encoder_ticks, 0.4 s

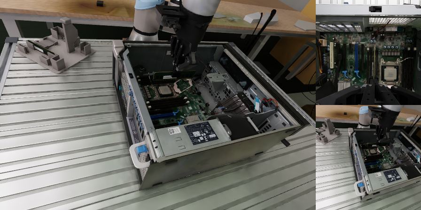R joints 66 -101 123 -112 -91 -114, 401 -38 176, 0 1 -100, -100 3 0, 2. Camera 747 -278 470, -58 36 -73, 32 93 20
2794,899,3451,776,1016,754,2

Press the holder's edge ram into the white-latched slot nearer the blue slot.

2820,1017,3552,557,1016,763,0
